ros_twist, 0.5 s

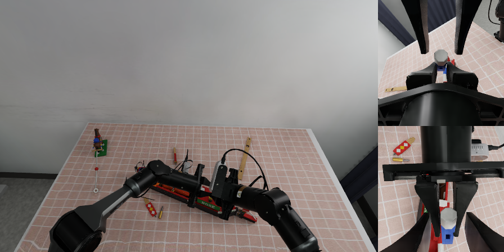R 268 -108 282, 49 49 -73, 87 -25 42, 32. L 291 -113 234, -5 -91 -41, -87 24 -42, 16. Camera -43 -37 890, 70 2 -71, 3 -100 0

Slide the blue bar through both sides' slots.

right_twist: {linear: {x: 0.006, y: 0.006, z: -0.009}, angular: {x: 0.00, y: 0.00, z: 0.00}}
right_gripper: {position: 0.033}
left_twist: {linear: {x: 0.000, y: 0.000, z: 0.000}, angular: {x: 0.00, y: 0.00, z: 0.00}}
left_gripper: {position: 0.000}
